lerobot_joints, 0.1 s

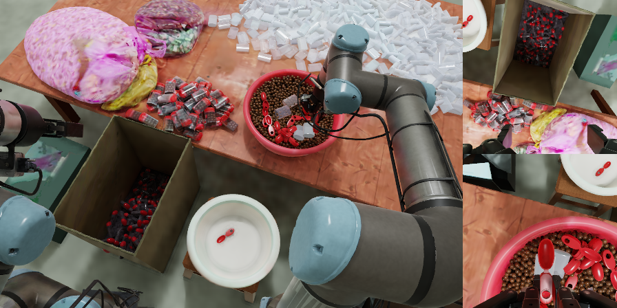R joints 81 -74 92 -107 -90 -6, 603 -265 187, -1 0 -100, 4 100 0, 17. L joints 72 -125 113 -103 -83 -16, 377 357 407, 45 -1 -89, 0 100 -1, 88. Camera 51 -22 1014, 44 1 -90, 6 -100 2
{"right_j1.pos": 81.2, "right_j2.pos": -73.7, "right_j3.pos": 91.7, "right_j4.pos": -107.5, "right_j5.pos": -90.3, "right_j6.pos": -6.5, "right_grip.pos": 19, "left_j1.pos": 72.1, "left_j2.pos": -125.2, "left_j3.pos": 112.6, "left_j4.pos": -103.1, "left_j5.pos": -82.5, "left_j6.pos": -16.2, "left_grip.pos": 100}

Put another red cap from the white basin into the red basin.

{"right_j1.pos": 78.0, "right_j2.pos": -61.5, "right_j3.pos": 81.4, "right_j4.pos": -109.5, "right_j5.pos": -90.3, "right_j6.pos": -9.7, "right_grip.pos": 0, "left_j1.pos": 72.1, "left_j2.pos": -125.2, "left_j3.pos": 112.6, "left_j4.pos": -103.1, "left_j5.pos": -82.5, "left_j6.pos": -16.2, "left_grip.pos": 100}
